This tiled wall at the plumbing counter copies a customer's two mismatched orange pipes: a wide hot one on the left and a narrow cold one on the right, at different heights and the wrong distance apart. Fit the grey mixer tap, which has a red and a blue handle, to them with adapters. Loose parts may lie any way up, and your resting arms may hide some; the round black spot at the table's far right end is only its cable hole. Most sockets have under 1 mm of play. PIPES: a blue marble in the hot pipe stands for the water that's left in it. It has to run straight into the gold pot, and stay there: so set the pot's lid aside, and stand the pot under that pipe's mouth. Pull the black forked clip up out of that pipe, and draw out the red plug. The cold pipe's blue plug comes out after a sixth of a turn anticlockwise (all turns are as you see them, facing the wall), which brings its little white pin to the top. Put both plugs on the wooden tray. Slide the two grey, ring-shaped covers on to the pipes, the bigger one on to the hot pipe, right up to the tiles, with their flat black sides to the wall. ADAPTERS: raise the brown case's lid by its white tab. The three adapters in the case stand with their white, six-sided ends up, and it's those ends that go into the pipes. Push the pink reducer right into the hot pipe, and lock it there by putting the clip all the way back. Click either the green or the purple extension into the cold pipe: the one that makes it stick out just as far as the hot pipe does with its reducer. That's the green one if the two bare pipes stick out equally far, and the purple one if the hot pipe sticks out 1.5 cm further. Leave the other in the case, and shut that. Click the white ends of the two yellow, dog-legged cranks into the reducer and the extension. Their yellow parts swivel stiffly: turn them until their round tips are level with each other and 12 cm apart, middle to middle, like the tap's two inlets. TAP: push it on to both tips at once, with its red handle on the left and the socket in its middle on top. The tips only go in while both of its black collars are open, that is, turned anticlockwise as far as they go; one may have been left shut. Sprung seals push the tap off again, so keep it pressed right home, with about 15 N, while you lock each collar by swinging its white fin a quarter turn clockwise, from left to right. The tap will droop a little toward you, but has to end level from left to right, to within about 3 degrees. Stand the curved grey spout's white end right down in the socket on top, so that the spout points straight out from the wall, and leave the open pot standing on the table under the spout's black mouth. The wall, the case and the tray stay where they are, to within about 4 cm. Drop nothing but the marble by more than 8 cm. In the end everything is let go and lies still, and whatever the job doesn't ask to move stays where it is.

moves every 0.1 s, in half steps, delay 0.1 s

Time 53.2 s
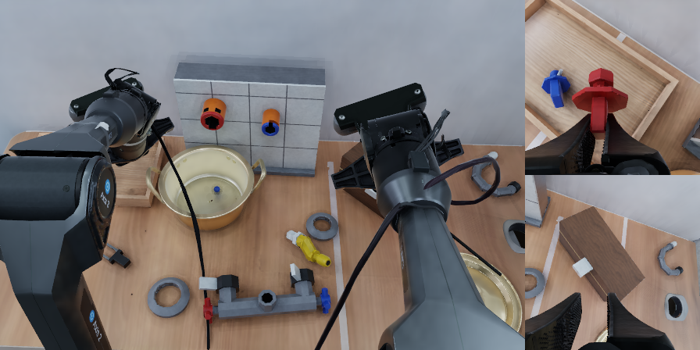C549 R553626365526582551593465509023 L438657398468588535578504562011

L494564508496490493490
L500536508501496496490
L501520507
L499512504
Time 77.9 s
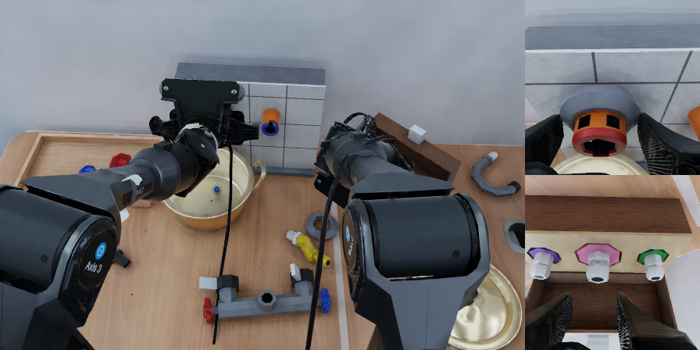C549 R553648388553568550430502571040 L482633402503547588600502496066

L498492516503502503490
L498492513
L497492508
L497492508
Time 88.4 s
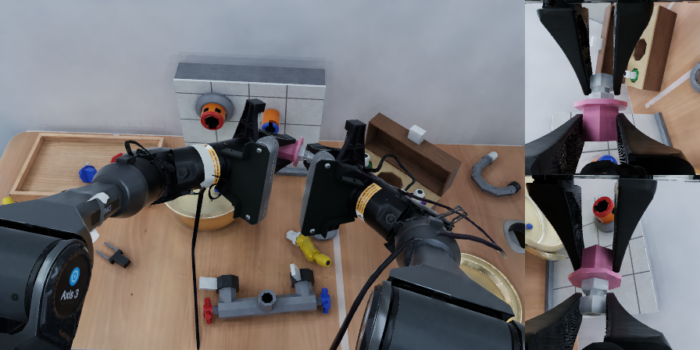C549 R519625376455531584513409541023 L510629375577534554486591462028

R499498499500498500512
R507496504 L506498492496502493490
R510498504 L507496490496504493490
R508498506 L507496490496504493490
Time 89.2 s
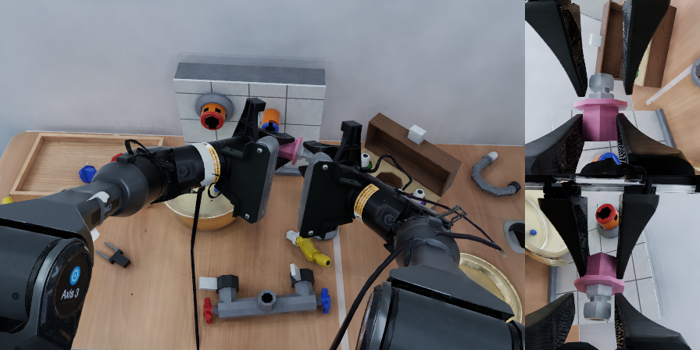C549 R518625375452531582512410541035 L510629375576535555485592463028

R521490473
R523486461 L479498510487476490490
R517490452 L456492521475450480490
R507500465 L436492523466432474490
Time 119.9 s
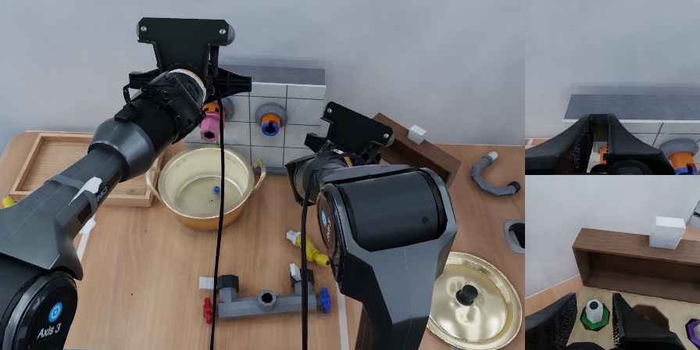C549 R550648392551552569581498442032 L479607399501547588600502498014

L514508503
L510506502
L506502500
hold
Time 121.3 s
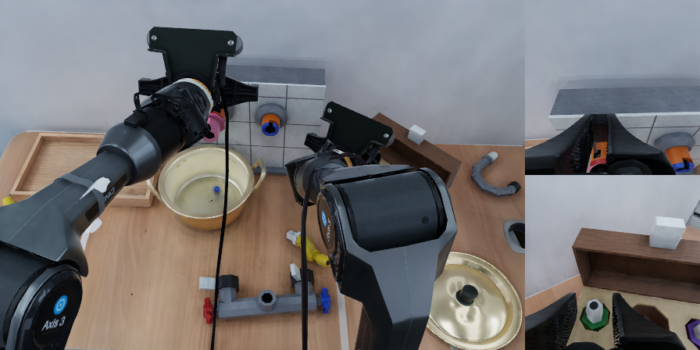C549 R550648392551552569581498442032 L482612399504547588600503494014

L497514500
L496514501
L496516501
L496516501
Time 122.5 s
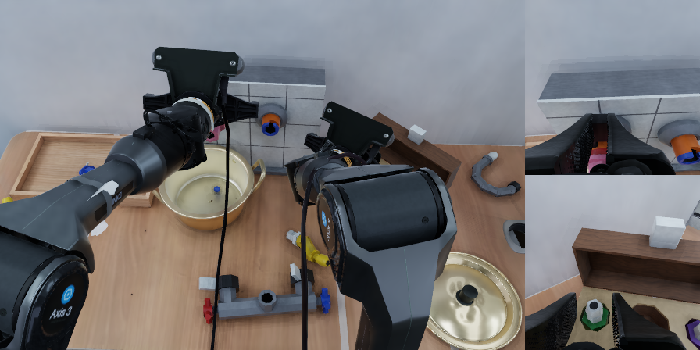C549 R550648392551552569581498442032 L482619399504546588600504493014

L493516501500496497490
L491516503
L491516503
L491516503
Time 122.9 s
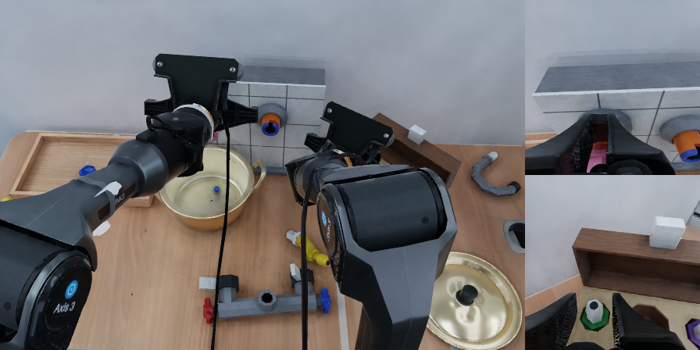C549 R550648392551552569581498442032 L482621399504546589600504494014

L491516503
L500500500500500500490
hold
hold
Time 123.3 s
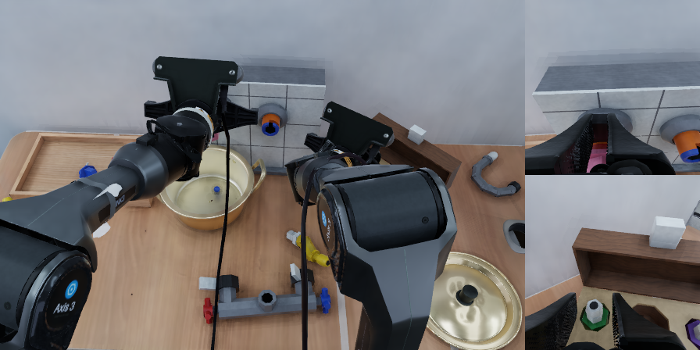C549 R550648392551552569581498442032 L482621399504545589600504493014

L496502501
L496502501
L496502501
R504520510 L496502501501498499516
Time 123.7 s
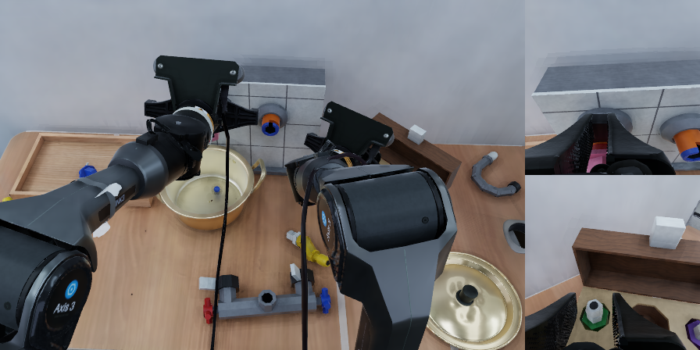C549 R550648392551552569581498442032 L482621399504545589600504493014

R507540518499500501500 L499502501501498499516
R510542521 L499502501500500500512
R514534520
R508518514 L496490484
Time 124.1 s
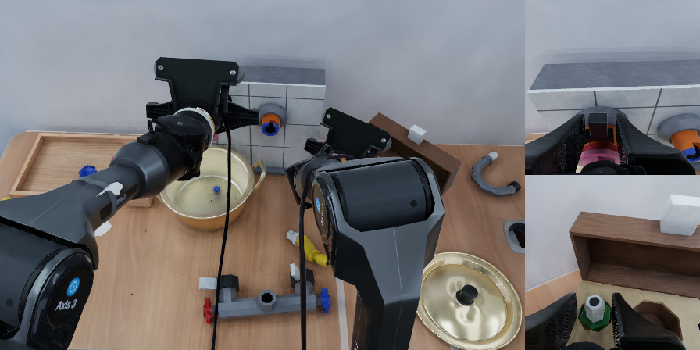C549 R552655395551553568581496442032 L482622399505546589600503493028

R503508509 L495482469
R501502504500498503468 L495474458
R500500503500498503468 L495466452
R500502503500498503484 L495472466
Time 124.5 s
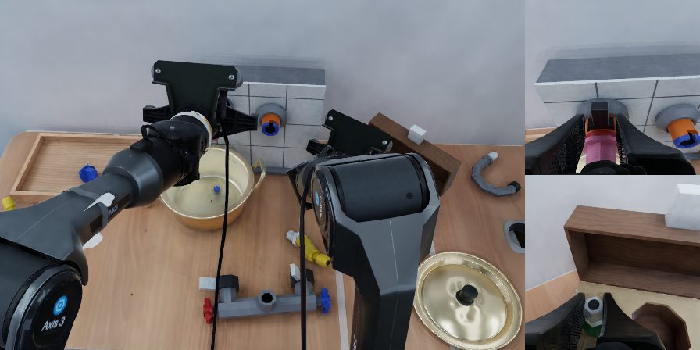C549 R552655395551553568581497442016 L482620394506546588600503492028

R499502501501498501485 L493482482
R499500501501498501485 L494488491
L497490494
R500484497 L496490496
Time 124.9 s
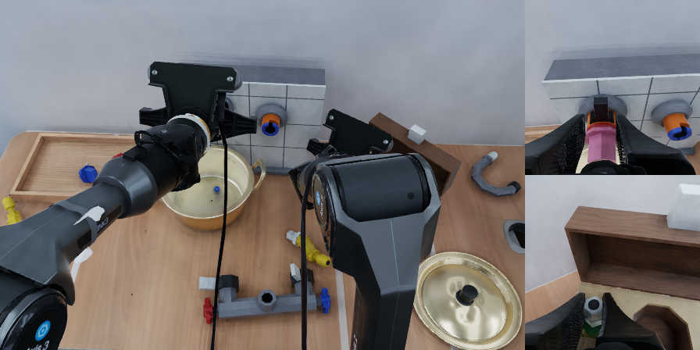C549 R552656396550553569582498442016 L482619392505546588600503492028

R500468497 L496490496
R500466497 L497490497
R501462499 L499494499
R501462499
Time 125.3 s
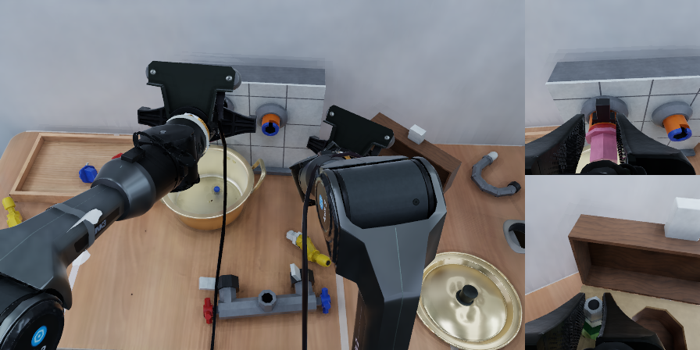C549 R552652396549553569582497443016 L481618392505546589600504493028

R500462500
R500466500
R500470500
R501470499
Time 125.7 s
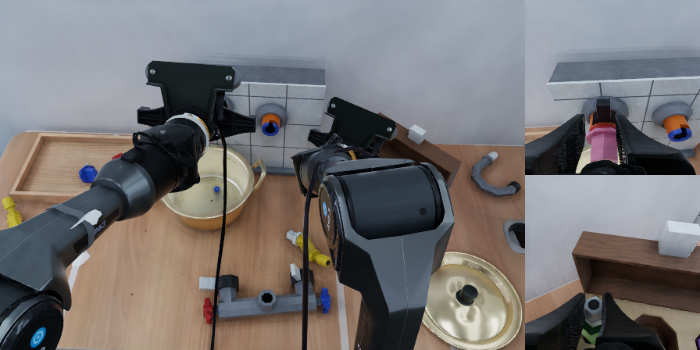C549 R552648396549553569582497443016 L481618392505545589600504493028

R500470500
R500470500
R500476500
R500484500
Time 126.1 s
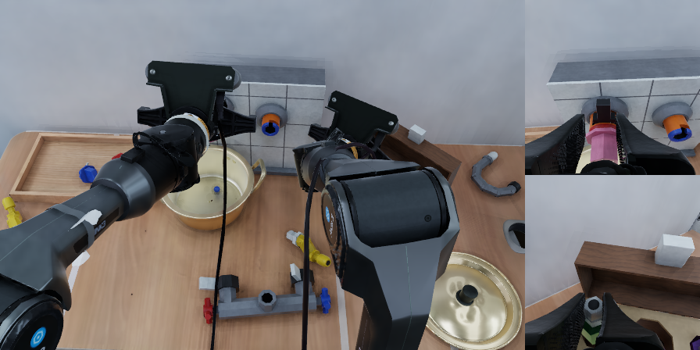C549 R552646396550553569582497443016 L481618392505545589600504493028

R500488500
R500488500
R500488500
R500488500
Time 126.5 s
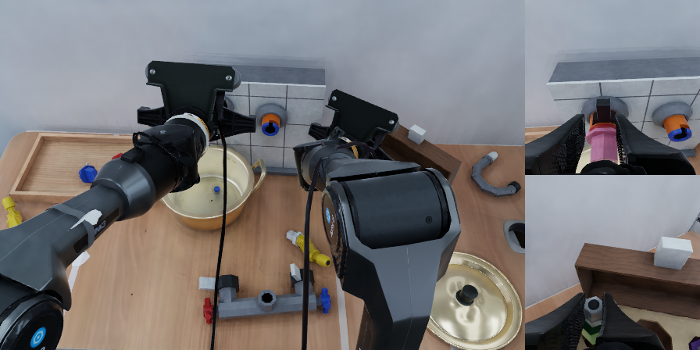C549 R552645396550553569582497443016 L481618392505545589600504493028

R500490500
R500494500
hold
hold
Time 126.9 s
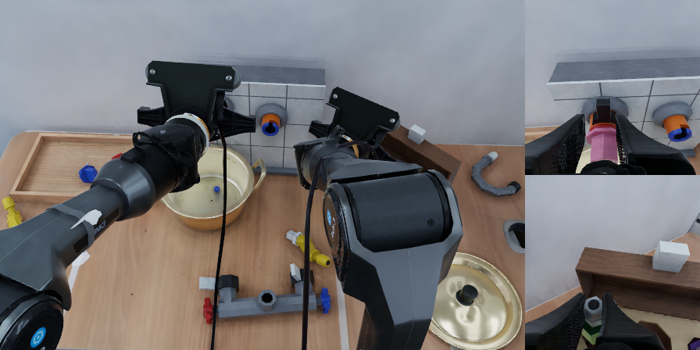C549 R552644396550553569582498443016 L481618392505545589600504493028

hold
L516508487501520516500
L531516475504538533500
R485500493505496526490 L541524465505554545505
R472500486512490552490 L548526461508560551505
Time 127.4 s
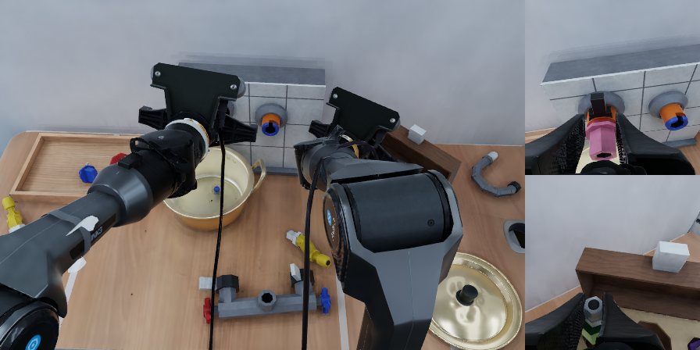C549 R552644396548553570582500443016 L484620388512546588596516479030

R455502474515486572490 L548526458512562552506
R444506466512484581490 L546526455514562551500
R430504463508482582490 L544524451514562551505
R448506473504486555490 L529520466512542533500
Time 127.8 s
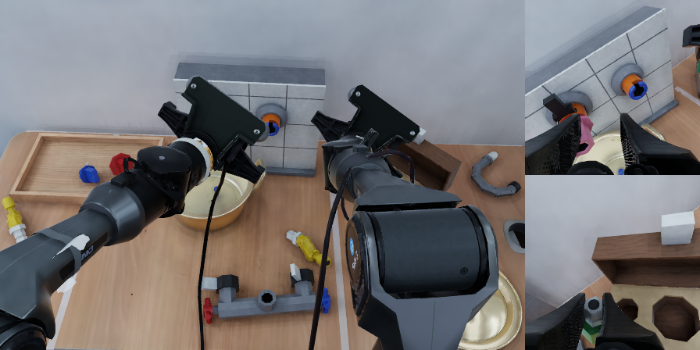C549 R544643392518560578577540451016 L492624380529546584574544450037

R442504473501484555490 L527520465517542531500
R433502460497484565490 L529522458521546533500
R417496447492480578490 L537524447526558538500
R404490437485480585490 L544522440531564540508
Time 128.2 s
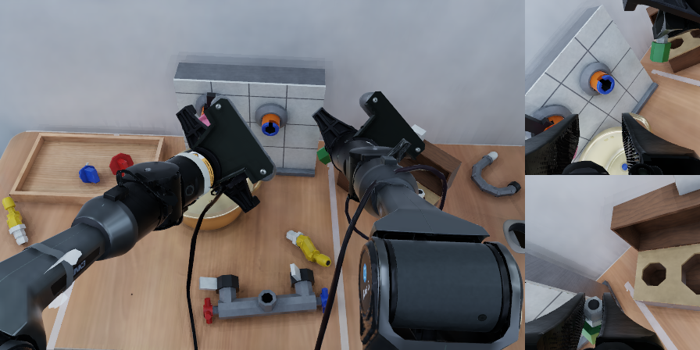C549 R535642388491560579562566457016 L496628373541547578549561438038

R400484433481478583490 L543518438532564539508
R397474427477480585490 L529512458521542524500
R398468421472480583490 L514506478511522511500
R431482441480486556490 L504502493504508501500
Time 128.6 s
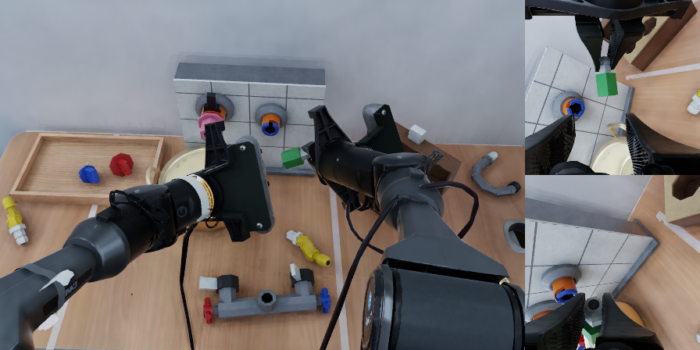C549 R518637378455554571531584455016 L501630366554545572520576438046

R462496464487492530490 L501502496
R486508483491496511490
R494508491494500506490
R496508493494500506490
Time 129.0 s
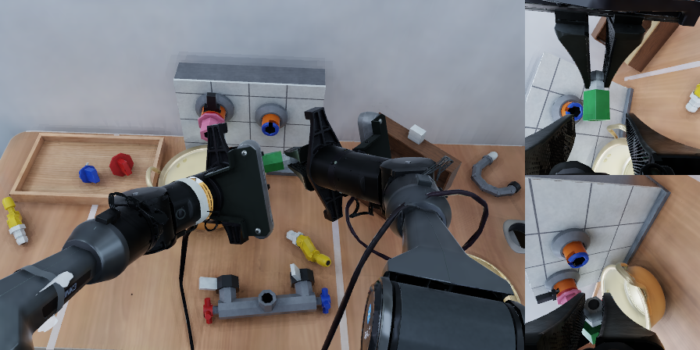C549 R514636374447552567523585452016 L501631365554544571519576438046

R496508493496498504490
R496508493
R497508494
R497506497
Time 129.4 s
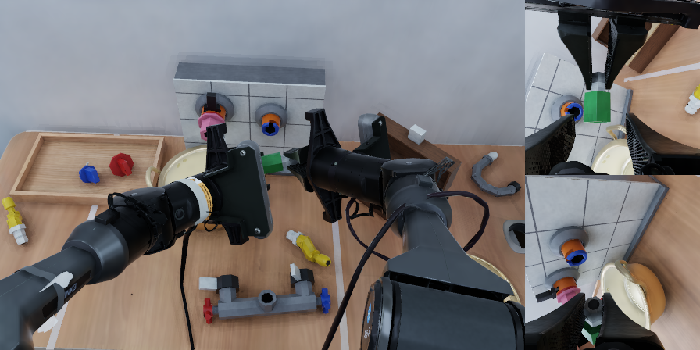C549 R513636373446552566522585451016 L501631365555544571520576438046

R500504500
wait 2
L507506513501502501500
L510510521504502501500
L511512528
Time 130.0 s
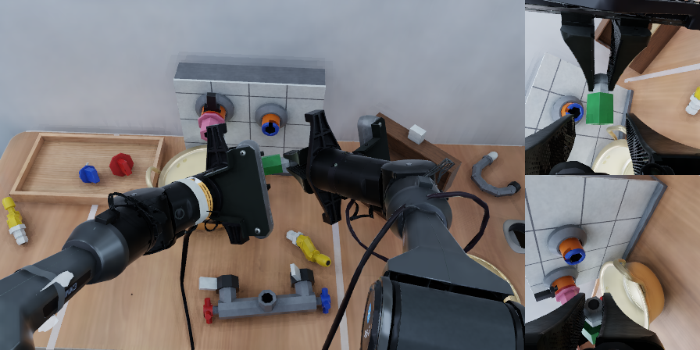C549 R513636373446552566521585451016 L501631366555543571519577439046

L511510528504502501500
L512508524
L514508520
L514508520
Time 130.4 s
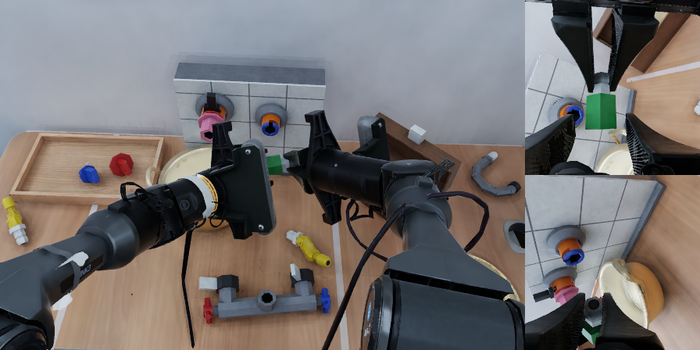C549 R513637373446552566521585451016 L502633370555542572518578440046

L515508519
L518506516
L515504510
L513502504
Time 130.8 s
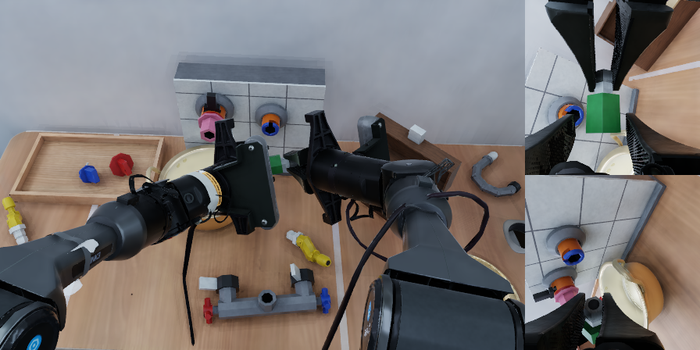C549 R513637373446552566521585451016 L503634372554543572519578440046

L511502503500504500460
L511502503500504500460
L510502502500504500468
L508500503500502500474
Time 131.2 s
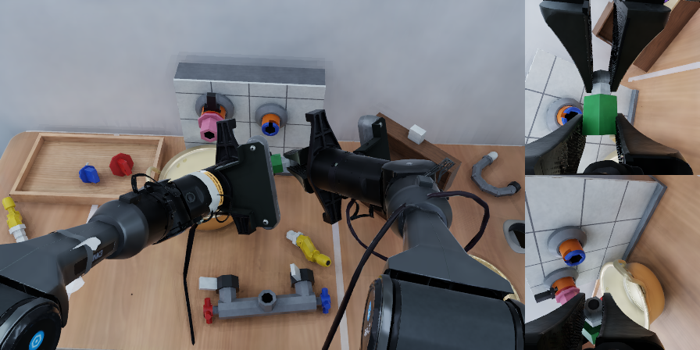C549 R514636373446552566521585451016 L504634372555543572518578440027

L508500503500502500474
R497500497 L506500503500502500474
R496500499 L504500501
R496500499
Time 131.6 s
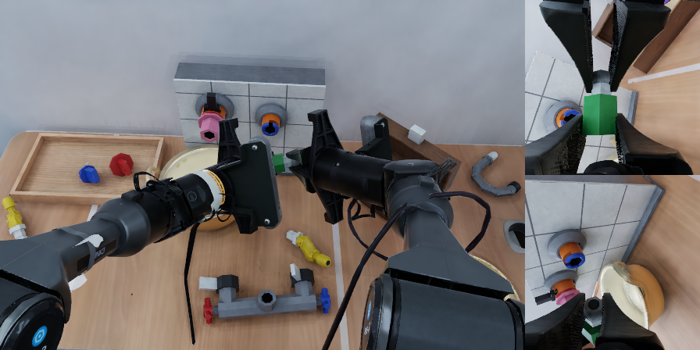C549 R514636373447552567521585451016 L504634372556543571518578440027

R494500497
R494500497
R494500497
R494500497
R494500497
R494500497
R496500499
R496500499
R496500499
R496500499
R497500497
R497500497
R497500497
R497500497
R497500497
R497500497
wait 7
R499500499500500500514
R499500499500500500514
R499500499500500500510
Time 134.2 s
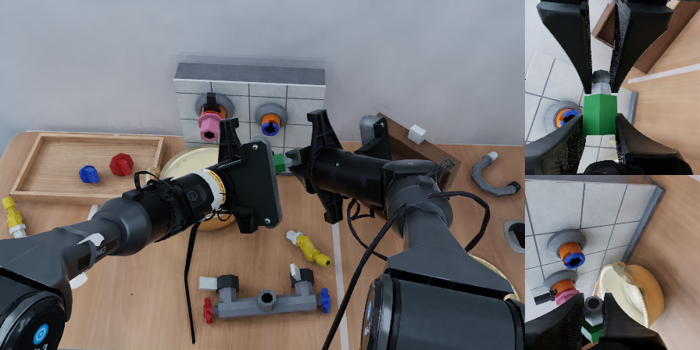C549 R512637372444552565523585452028 L505634373556542572518578440027

R515498510500510500500
R515498510499510501500
R514498509499510501500
R514498509500508500500
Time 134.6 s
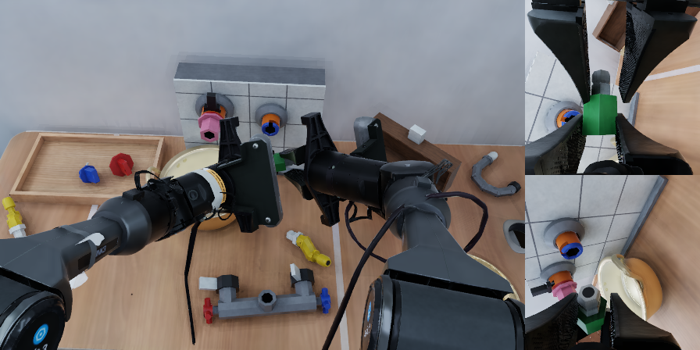C549 R512637372444552565522585451028 L505634373556542572518578440027

R514498509500508500500
R531484489500506497500
R547468468501506496500
R586470488504504479493 L496506501482478493490
